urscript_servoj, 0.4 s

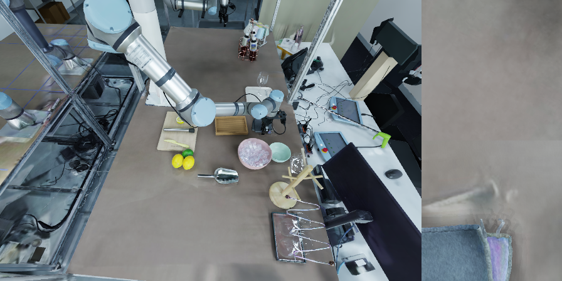R joints 57 -40 44 -65 126 45, 740 -351 28, 0 -1 -100, -5 -100 1, 39. L joints -90 -82 -94 -95 -138 -29, 430 841 186, -2 -4 -100, 48 -88 2, 88. Camera 427 -1132 991, -3 58 -82, 100 6 1
servoj([0.9939, -0.7066, 0.7718, -1.1402, 2.1916, 0.7898]) # right
rq_move(142) # right
servoj([-1.5655, -1.4227, -1.6386, -1.6587, -2.4172, -0.5149]) # left
rq_move(0) # left

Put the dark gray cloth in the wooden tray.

servoj([0.9893, -0.7017, 0.7542, -1.1229, 2.1893, 0.7951]) # right
